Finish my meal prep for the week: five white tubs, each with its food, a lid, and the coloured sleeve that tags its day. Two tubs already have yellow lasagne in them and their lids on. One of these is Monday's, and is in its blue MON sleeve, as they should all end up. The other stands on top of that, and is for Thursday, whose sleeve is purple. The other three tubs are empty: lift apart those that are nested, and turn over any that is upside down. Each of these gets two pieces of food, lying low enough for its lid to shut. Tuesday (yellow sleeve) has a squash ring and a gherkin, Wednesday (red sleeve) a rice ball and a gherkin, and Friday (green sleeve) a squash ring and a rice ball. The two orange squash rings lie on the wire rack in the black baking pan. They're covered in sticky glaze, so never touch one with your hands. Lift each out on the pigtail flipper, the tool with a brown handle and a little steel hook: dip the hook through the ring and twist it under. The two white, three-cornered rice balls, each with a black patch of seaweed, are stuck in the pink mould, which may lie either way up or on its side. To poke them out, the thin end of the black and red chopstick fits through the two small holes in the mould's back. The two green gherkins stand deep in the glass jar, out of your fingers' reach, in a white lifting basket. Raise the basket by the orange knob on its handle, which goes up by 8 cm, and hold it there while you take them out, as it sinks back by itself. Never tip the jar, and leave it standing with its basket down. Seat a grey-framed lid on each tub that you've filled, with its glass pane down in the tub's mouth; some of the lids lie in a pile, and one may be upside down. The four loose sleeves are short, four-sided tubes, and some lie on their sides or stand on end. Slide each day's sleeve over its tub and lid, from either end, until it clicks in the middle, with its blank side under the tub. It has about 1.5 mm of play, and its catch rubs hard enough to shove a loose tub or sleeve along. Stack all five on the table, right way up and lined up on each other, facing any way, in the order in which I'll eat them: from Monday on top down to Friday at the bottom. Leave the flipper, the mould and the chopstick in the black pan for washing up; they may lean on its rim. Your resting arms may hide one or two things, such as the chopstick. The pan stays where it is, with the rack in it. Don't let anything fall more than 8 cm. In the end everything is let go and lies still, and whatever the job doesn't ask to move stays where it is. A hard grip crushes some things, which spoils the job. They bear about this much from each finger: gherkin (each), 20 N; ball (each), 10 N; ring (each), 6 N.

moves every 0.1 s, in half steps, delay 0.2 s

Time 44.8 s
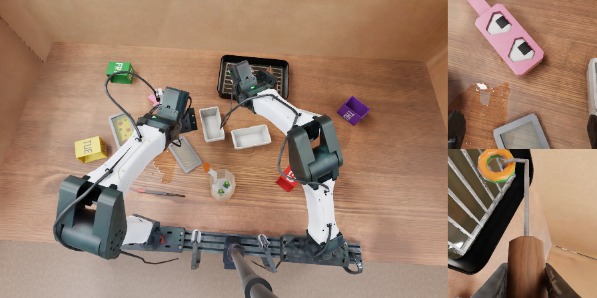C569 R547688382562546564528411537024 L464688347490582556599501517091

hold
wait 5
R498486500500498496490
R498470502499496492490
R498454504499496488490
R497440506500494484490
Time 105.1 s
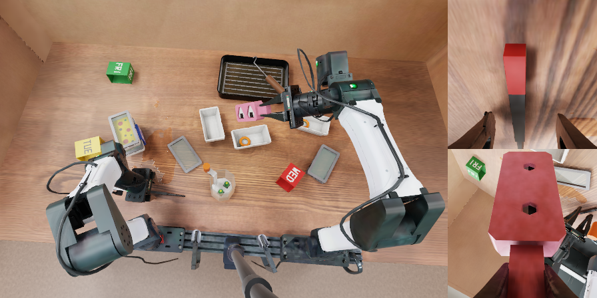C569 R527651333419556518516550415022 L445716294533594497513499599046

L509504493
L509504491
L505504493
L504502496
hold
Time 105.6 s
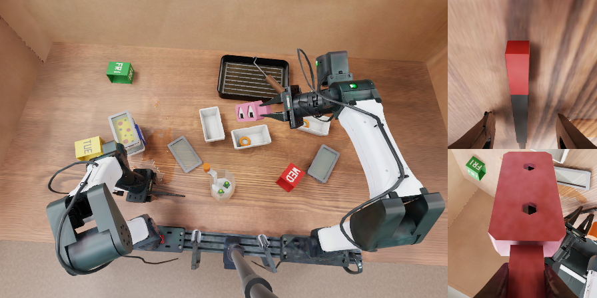C569 R527651333419556518516550415022 L446716293533594495514500599046

hold
hold
L502500500502500500460
L502500500502500500460
L500500500502500500477
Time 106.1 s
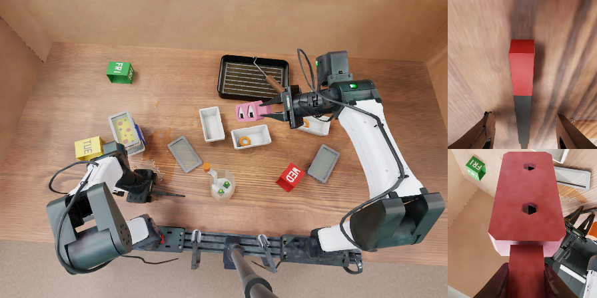C569 R527651333419556518516550415022 L446716293534594495514501599024

L500498502502500500492
L500498502502500500493
L500498502502500500493
R518502498510496497490
R536504498520490494490
R536514496531480491490 L501484506
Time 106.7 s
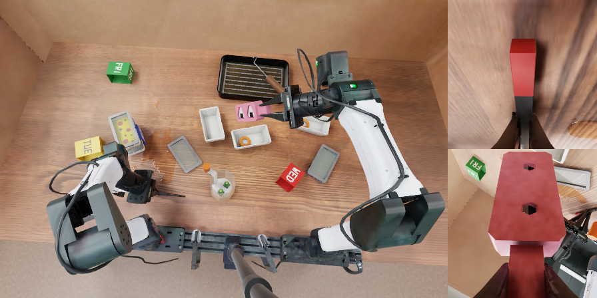C569 R527651333419556518517551416022 L446716293534594494514501599008

R528522499541474490490 L499468510
R514528497541472490490 L499440514508506503493
R509534493537472490490 L496418524517510506493
R509530493535476490490 L495408529523514510493
R512528495537476490490 L495406527527520511493
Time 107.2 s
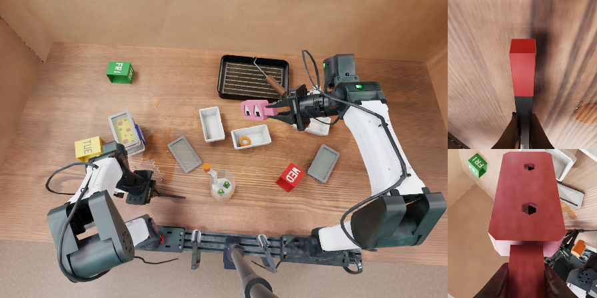C569 R532654333420557519530565430022 L447710292534594494516500599008

R512528495537476490490 L496406522529524513493
R511524493533478491490 L496418522529524513493
R509524493533478491490 L494418521530526515493
R509526493535478490490 L496414517528528515493
R511526493533478491490 L494418517526526516493
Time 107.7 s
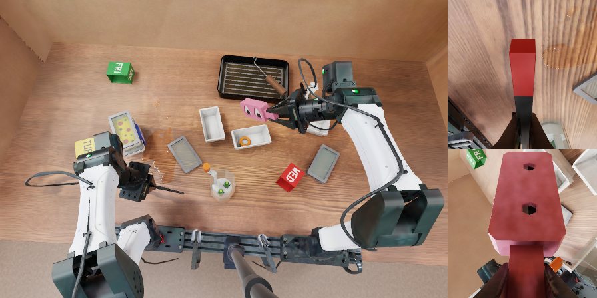C569 R534659334421557520541575449022 L449693294529595506528485595008

R511526491533478491490 L494414519528526517493
R511526493537478490490 L495410515528528517493
R509524493533480491490 L495416515528524517493
R509524491533478491490 L495414513530526517493
R509524493535478488490 L495410511528526517493
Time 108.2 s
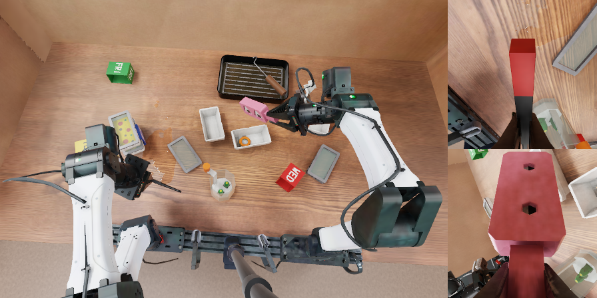C569 R535664334421557522551581470022 L450677296524595519544472586008

R511524493533480491490 L495416511526524518493
R511526491533478491490 L499414514528526517493
R511528491535478488490 L505412514528528519493
R509526491531478491490 L507418513526524518493
R509526491533478491490 L522426520528524517493
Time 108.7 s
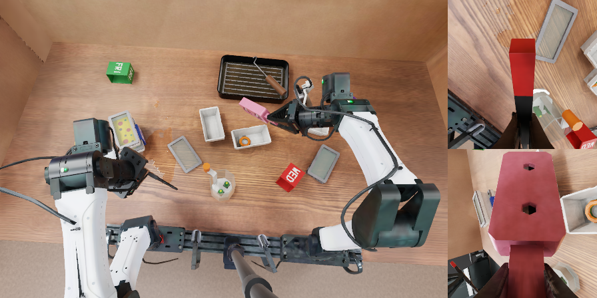C569 R536669335422557524557582493022 L451661297522593530558463572008

R510530495535478490490 L535434527528524517493
R507528493531478491490 L533442529526516516493
R507530491529478491490 L538454536527510513493
R509534493531476491490 L547466544527508513493
R509536491527480491490 L542474540525504514493
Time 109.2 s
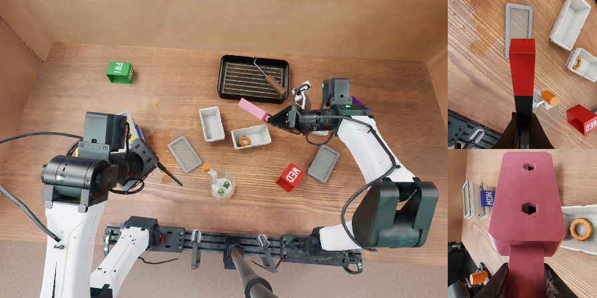C569 R538672335422557526562577517022 L461650301523588542576457549008

R507538491527478491490 L543484544524502516493
R507542491529476493490 L547490550526504516493
R507540491525478493490 L541496546524504516493
R507544491525478493490 L541504544522506518493
R505544491527476493490 L549504545526510520493
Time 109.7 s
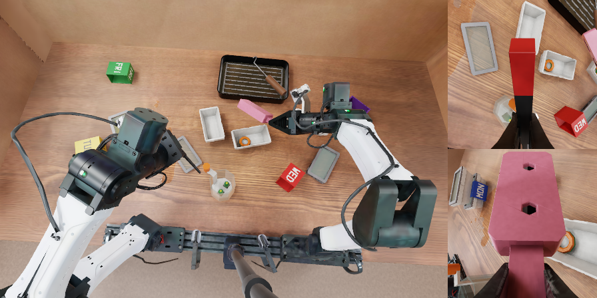C569 R539676336423557529563566540022 L475646308526580554583453530008

R505540489526478495490 L544502542524510520493
R505542487526476495490 L546506542524512522493
R503542488526476495490 L551502547528514521493
R503540490524476496490 L549504543526514521493
R503540488524476496490 L548506541525516526493
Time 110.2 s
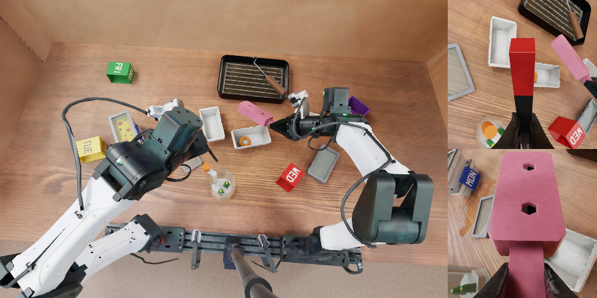C569 R541681336423556531561552559022 L489646316529571564587453513008

R503540488528476495490 L555504543529518525493
R503538488526478495490 L550504541526516523493
R503540486524476496490 L550508539527518525493
R503542486526476495490 L557506543529520525493
R503540486524476498490 L552508539527518525493
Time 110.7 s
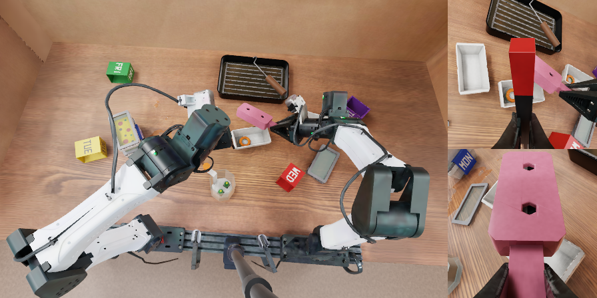C569 R542686337423555531556536575022 L503646323534562571591458494008

R502540484524476498490 L554512539525518528493
R503540486528476497490 L560510542529520527493
R503538486524478498490 L556508539527518525493
R500540482524476496490 L558516536527520527493
R500540484526476495490 L562518540529520525493
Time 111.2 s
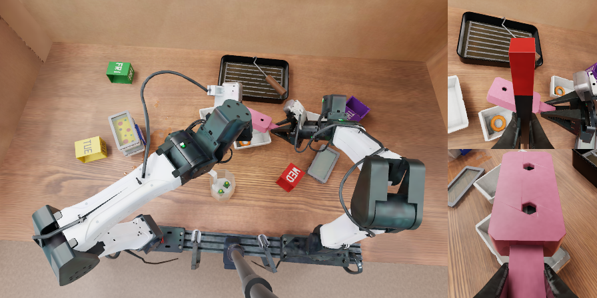C569 R544691338422554532547517587022 L517646331540552576591468474008

R500538484524478498490 L558520536527518525493
R500542482518482500490 L549546531525520528493
R500544480512484503490 L547562531529522527493
R498542480504488504490 L539564524523520526493
R496534480500490504490 L528584517521520530493
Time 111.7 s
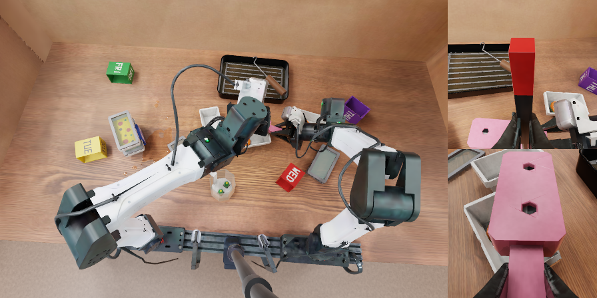C569 R544696339421553532537498593022 L529648338547538580588480458008

R496524480499494506490 L521584514520520524493
R496518480497496506490 L515584513519520524493
R496518478493496509490 L511574509512516523493
R496522480493496509490 L505562510508510517493
R496526480493498509490 L501550510505506512493
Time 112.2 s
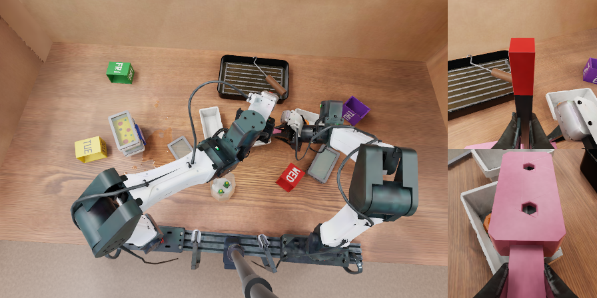C569 R545699338421553532535495594022 L534662339553533578583495445008

R496526482493498507490 L499548510501502510493
R497518486494498505490 L497540510499500510493
R497516488494498505490 L497534510499500508493
R497516488494498505490 L497530510
R497518488496498504490 L497534510
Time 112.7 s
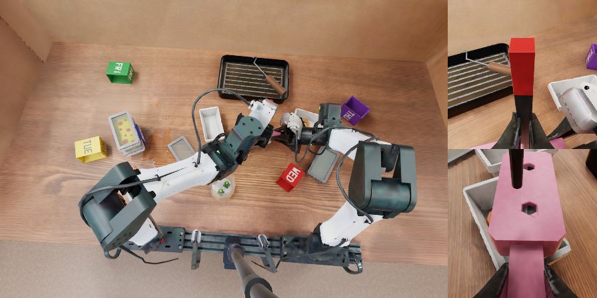C569 R544701337420552531534497594022 L535667339554534577582499443008

R497518488496498504490 L497536510501500506493
R497518488494500505490 L497536510501498506493
R497518486494500505490 L497534510499498506493
R497514486494500505490 L495528511499498506493
R497514486492498505490 L495522511
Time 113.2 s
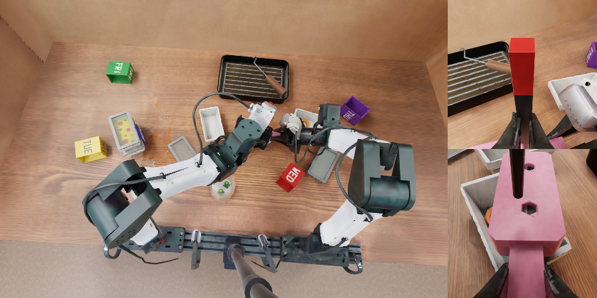C569 R544703338420552531534495594022 L535671339555533577582499443008

R497512486492498505490 L495516511
R497512488492500505490 L495516511
R497506490494500505490 L495518511
R499504490 L495518511
R499504494 L497514508
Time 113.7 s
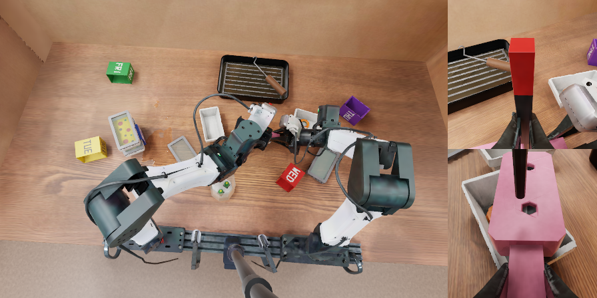C569 R544704337420552530534497594022 L535672339554533577582499443008

L498508504
hold
hold
hold
hold
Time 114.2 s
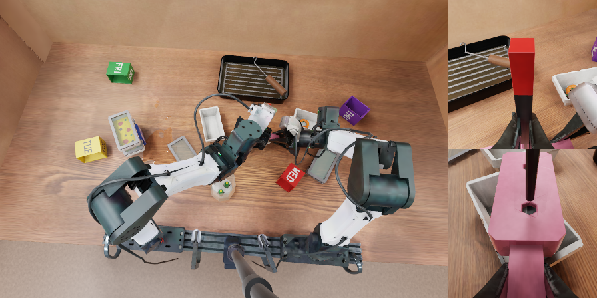C569 R544704336419551529533499594022 L535673340553535577582500443008

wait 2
L500502500
L502504498
L502510498
L500516496
L500520496
L500520496
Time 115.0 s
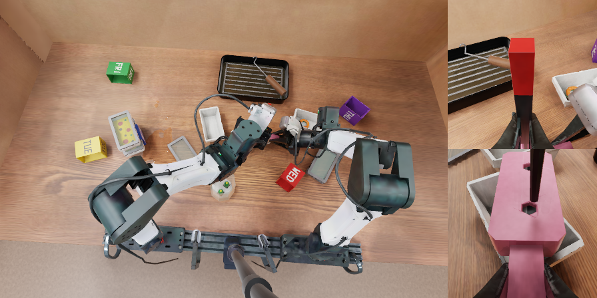C569 R544704336419551529534499594022 L535674341554534577582500443008

L500514496
L500508496
L502504496
L502504496
L500504496
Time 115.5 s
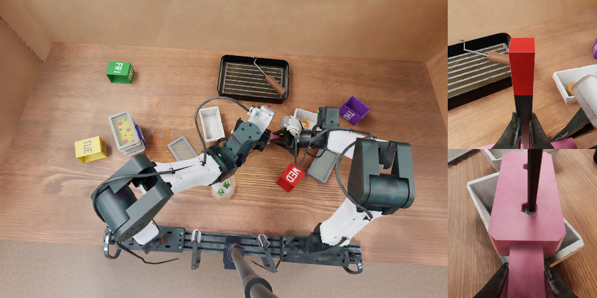C569 R544704336419551529534499594022 L535676340553534577582500443008

L500504498
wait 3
L500508500
L500518502
L496526502
L496530500
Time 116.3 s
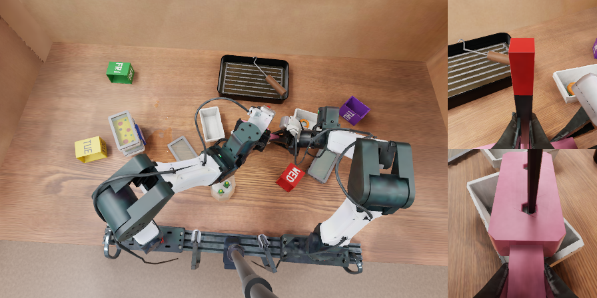C569 R544704336419551530534499594022 L535677341553533578582500443008

L496534500496500504493
L498540498495502507493
L498546496495502507493
L498550496495502509493
L496550496493500511493
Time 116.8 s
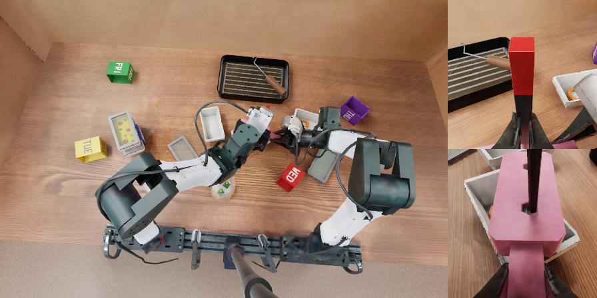C569 R545704336419551530535500594022 L535677341554530578582499443008

L495550494491502511493
L493550495491502511493
L495550494491502511493
L493550495491502513493
L493550495491502513493
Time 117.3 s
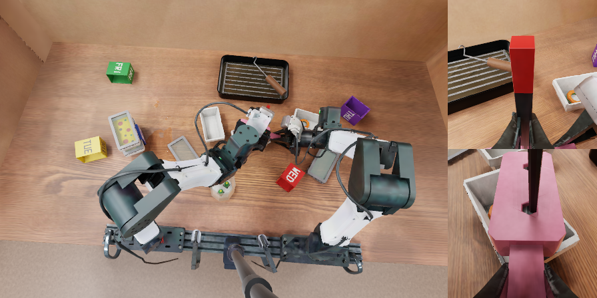C569 R545704336419551530535500594022 L535677341554528579583499444008

L493550495491502513493
L495548494491502511493
L493548495491502511493
L493548495491502511493
L493548495491502511493
L493548495491502511493
L493548495491502513493
L493548495491502513493
L493548495491502511493
L493548495491502511493
L500500500500500500493
L500500500500500500493
R509498507 L502472504505500493493
R509498507 L504470504505500493493
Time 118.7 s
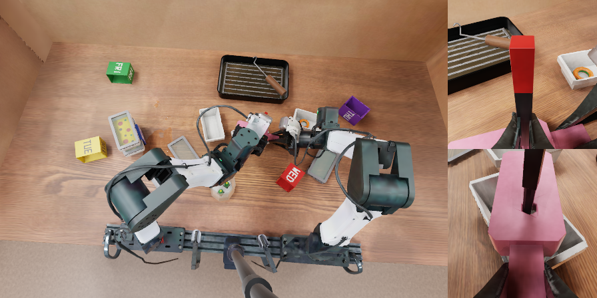C569 R544704335419551529532498595022 L534686340552537577582501443008

R509498505 L502478504504500496493
R507498505 L500492502502500498493
R504498504 L500500500500500500493
R505498506
R505498506 L500490500
R505498506 L500486500
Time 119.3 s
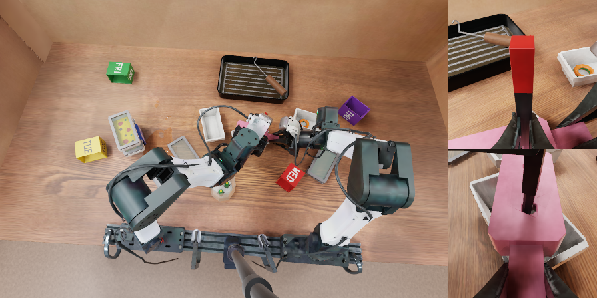C569 R543704335419551528533499595022 L534688340552538576582502443008

R505498506 L500486500
R505498506 L500486500
R505498506 L500488500
R505498506 L500488500
R505498506 L500488500
R505498506 L500488500
R503498506 L500488500
R502498504 L500488500
R502498504 L500488500
R502498504 L500490500
R502500504 L500490500
R502500504 L500490500
R502500504 L500490500
R504500504 L500492500
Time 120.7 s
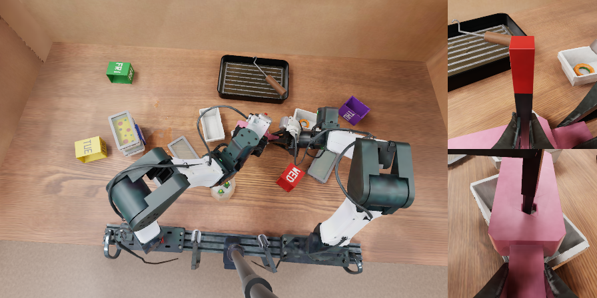C569 R543704335418550528533500594022 L534687340552538576582502443008

R504500504 L502496502
R504500504 L502498502
R502500504
R502500504
R502500504 L504470500502500498493
R502500504 L506440499504500496493
R502500504 L508434501505500493493
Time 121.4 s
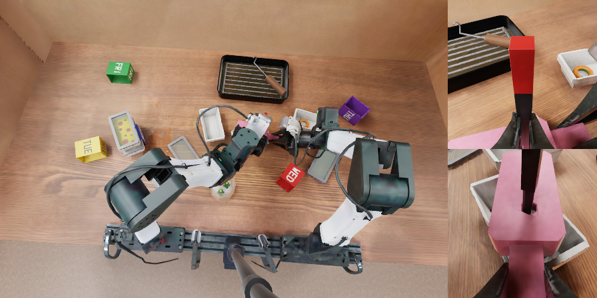C569 R543704335418550528533501594022 L534687340553538576582501443008

R504502504 L509420507507498491493
L509418509506498495493
L509412509506498495493
L509404509507498493493
R496490496 L509402511507496493493
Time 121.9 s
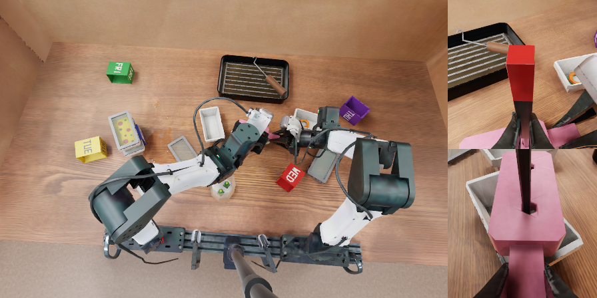C569 R544704336419551530534499594022 L533676339553539575581501442008

R489482489 L511396513509496491493
R487476489 L487410527509488491493
R487470489500494504490 L458430538509478491493
R487466491502494504490 L440448546507472493493
R468460503505490506490 L425464554505466493493
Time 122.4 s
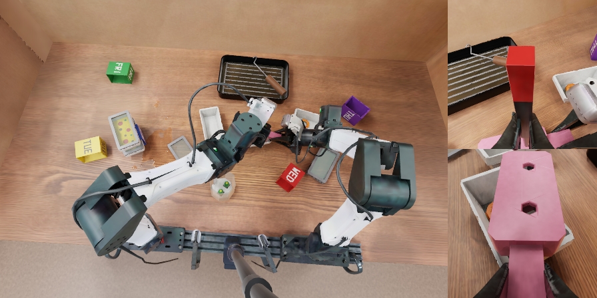C569 R546704337421553530536500593022 L530665340551538577583502444008

R449454515505484508490 L421478552505464493493
R434450523505480510490 L418488548503464494493
R433460511501480512490 L437500534502472496493
R429478509497478514490 L437504534502472496493
R425494512493478513490 L431504535502470496493
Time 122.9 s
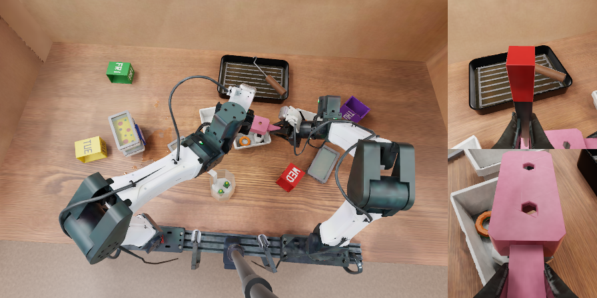C569 R542697343422555531533494594022 L515661349535536587592502462008

R413496519493474513490 L418502542502464496493
R426494507491478513490 L437498532502472496493
R427492509493476513490 L437504532502472496493
R421492514493476513490 L431512535502470496493
R412494521495472513490 L420520540502466496493
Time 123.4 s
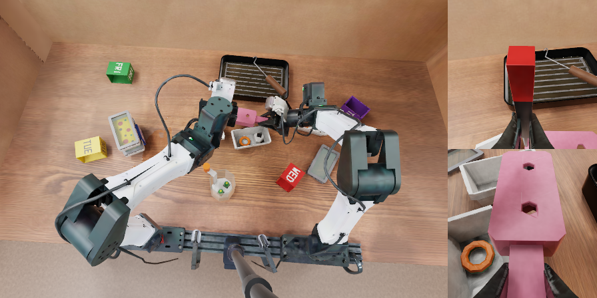C569 R533697350420555523525496597022 L503662354521536591597503477008

R407496517495472513490 L445514530502474496493
R411500517495472513490 L474512517502484498493
R432498501495478513490 L493510509500492498493
R449508489497482512490 L497510508
R460514482495484513490 L497510508
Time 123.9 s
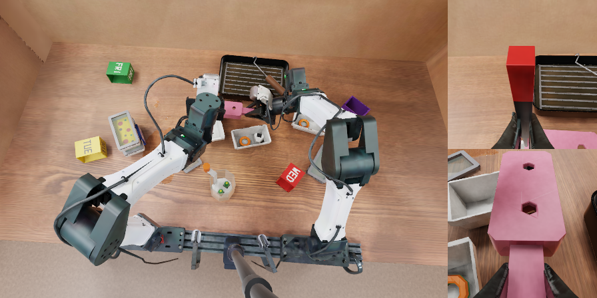C569 R521698359418555514515497599022 L493663359509535593599502490008

R464514481495484513490 L499510506
R464510480497484512490 L501512506
R464504478499486514490 L501524506
R464502478499486514490 L500532504
R465508473497486512490 L500536500
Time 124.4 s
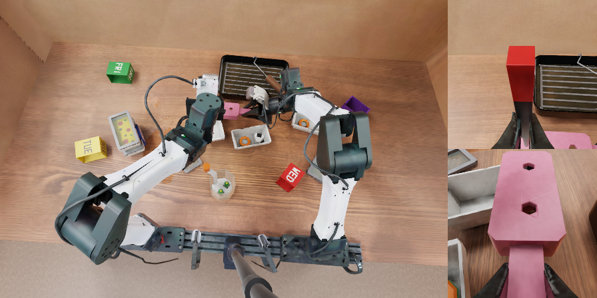C569 R521701360418556513514497599022 L493664359508534594600501491008

R465510469493486513490 L500530498
R465512469493486513490 L500524500
R467512467493486513490 L500520500
R467512467493486513490 L500524500
R466512465493486513490 L500526498
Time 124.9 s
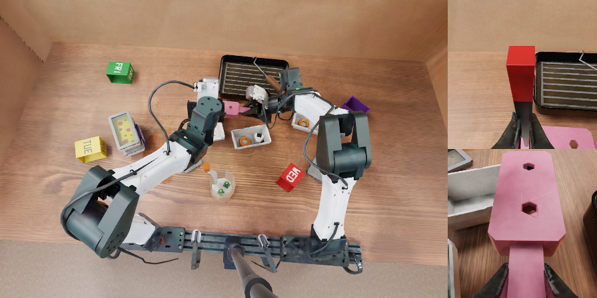C569 R521702361418555514514495599022 L493669360508534594600500492008

R466516465491486513490 L500526498
R466516463491486513490 L500524498
R466516461491486513490 L500518500
R466512461491486513490 L500512500
R466512459489486511490 L500508500
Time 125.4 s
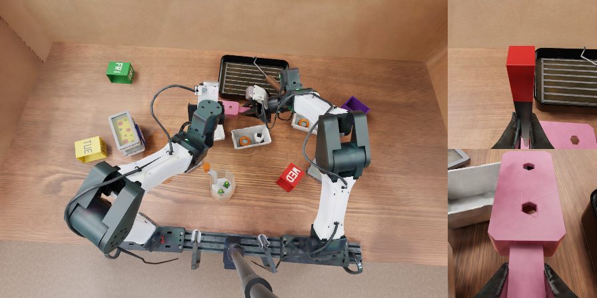C569 R521702362418555515514494599022 L493672359508535593600501492008

R468512459489486511490 L500506500
R468512459489486511490 L500506498
R472510463489486511490 L500506498
R481504472491490511490 L500504500
R490502485497494508490
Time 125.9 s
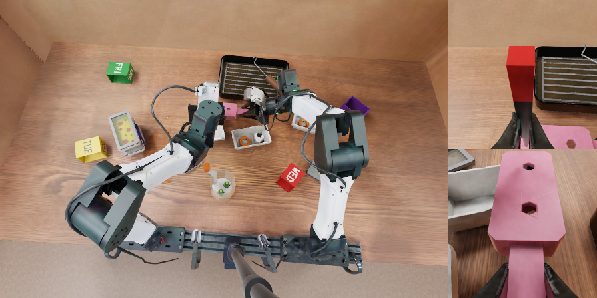C569 R518703359416553511511497599022 L493673359507535593600501492008

R497500492
hold
R498496502
R500496502
R500496504
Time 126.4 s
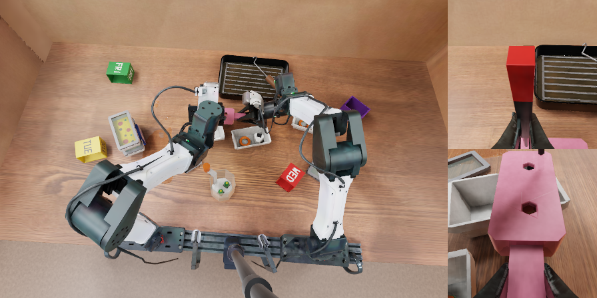C569 R516704356414551507508500600022 L493673359507535593600501492008

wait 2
L500500500494500501493
L500500500488500501493
L502494502486500501493
L507474507488500497493
R500496502 L505472508494500497493
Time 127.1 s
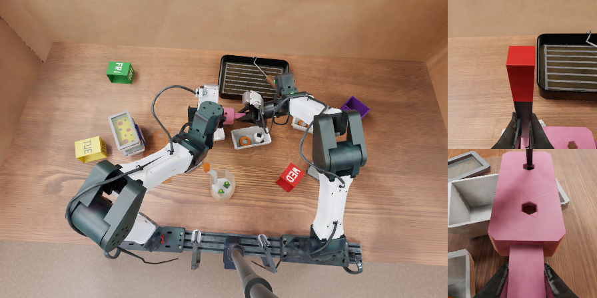C569 R516704356414551507508499600022 L492677358506542590600504492008

R502496502 L505472508
R502496502 L505474506503500494493
R502496502 L505474506503500494493
L505474506
L505474506
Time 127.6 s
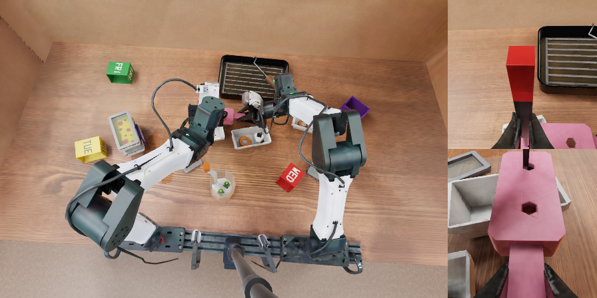C569 R516704356414551507508499600022 L492677358505546589600504492008

L505474506
L505476506504502496493
L504480504
L504484502
L504488500
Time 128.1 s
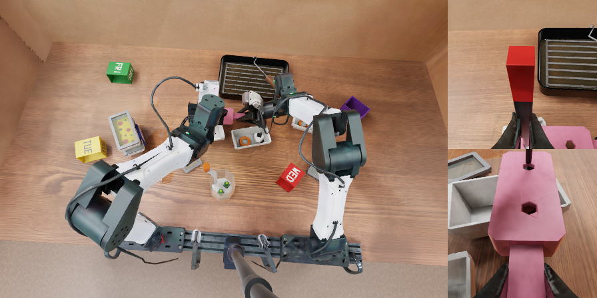C569 R516704356414550507508499600022 L492675359506546589600503492008

L502494500
hold
hold
hold
L502502498
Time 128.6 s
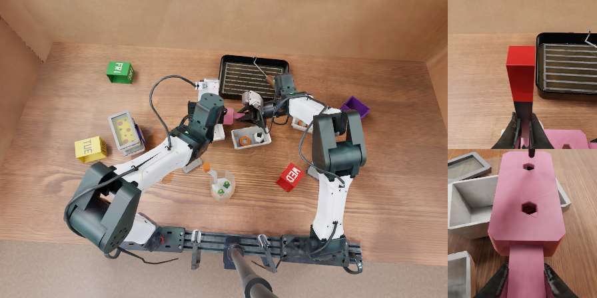C569 R516704356414550507508499600022 L492674359506545589600502492008

L504504496
L504510496
L500514496
L500520496
L500528496
L497532494
L497536492494500505493
L495540490494500505493
L495538490494500505493
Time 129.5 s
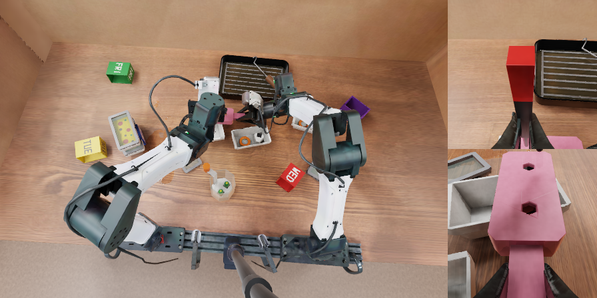C569 R516704356414550507508499600022 L493672360507542590600500492008

L495542490493500507493
L495544488491500507493
L497536492492500505493
L500528496494500505493
L500520498
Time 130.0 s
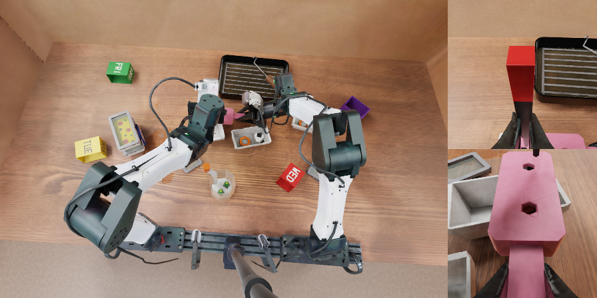C569 R516704356414550507508499600022 L492674359507543590600501492008

L500510498
hold
hold
hold
L502504500
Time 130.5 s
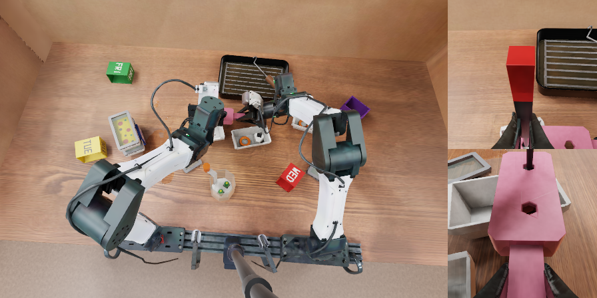C569 R516704356414550507508499600022 L492677359506545589600502492008

L502510500
L500516500
L500520498
L500518498
L498522498
L498526498
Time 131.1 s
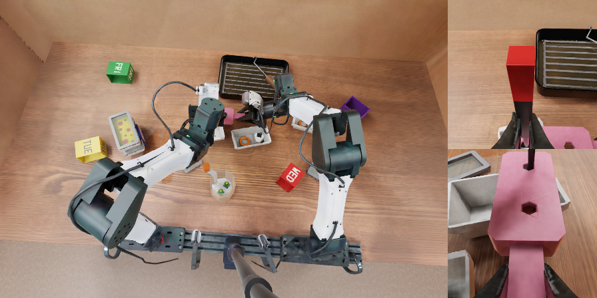C569 R516704356414551507508499600022 L492678359507544590600501492008

L496530498
L496532498
L496524500
L496516500
L496512500
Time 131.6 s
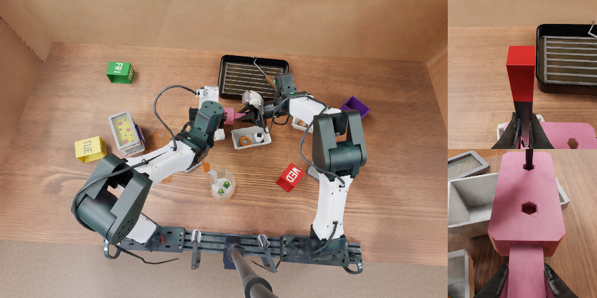C569 R516704357414551508508499600022 L492682359507544590600501492008

L496506500
L496502502
hold
hold
L496480502
